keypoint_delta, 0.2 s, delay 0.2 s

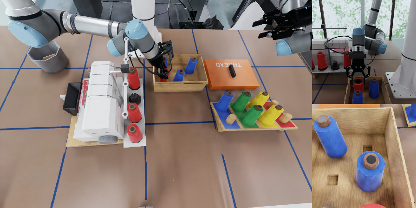R 86 594 470, 49 87 2, 4 0 -100, 65. L 450 348 519, -93 38 -3, -3 0 100, 70. Camera 705, 4 91 42, 100 -5 0

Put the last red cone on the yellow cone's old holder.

R499397499502500460499500541 L500500500500500504500500495
